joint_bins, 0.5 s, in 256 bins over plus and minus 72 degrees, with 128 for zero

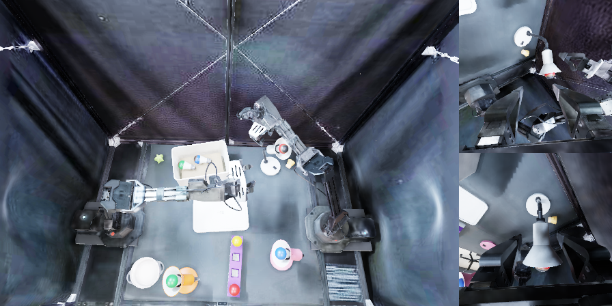R joints -49 35 -51 -2 119 -12, 344 -166 229, -16 -19 -97, 80 -60 -1, 61. L joints 4 18 -21 37 59 173, 150 -97 291, 55 -50 -67, 82 18 54, 51. Camera -219 6 1230, 44 -1 -90, 2 -100 3

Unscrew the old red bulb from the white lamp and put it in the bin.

128 128 128 128 128 128 253 128 128 128 128 128 128 212
